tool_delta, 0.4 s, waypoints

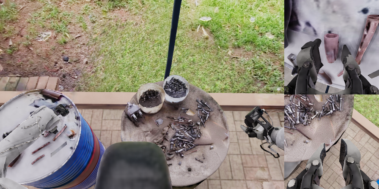R 463 944 327, -44 71 55, 78 0 63, 27. L -515 1123 370, -30 95 11, 74 31 -60, 35. Camera 1136, -1 89 46, 100 1 0

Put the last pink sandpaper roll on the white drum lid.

R500500500500500500501 L481485442500505499505
